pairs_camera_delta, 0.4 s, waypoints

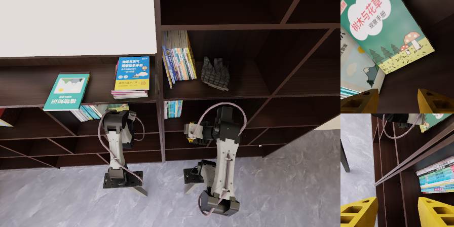R 95 89 753, -66 7 75, 7 -99 15, 40. L -319 26 1098, -41 -59 70, 74 23 63, 38. Camera 1056, 1 -52 -86

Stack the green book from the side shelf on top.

R: position x=+0 y=+0 z=+0 rotation rx=+0.0 ry=-0.1 rz=-0.1 grip=+1 | L: position x=+25 y=-69 z=+54 rotation rx=+20.5 ry=-4.4 rz=-27.2 grip=+1
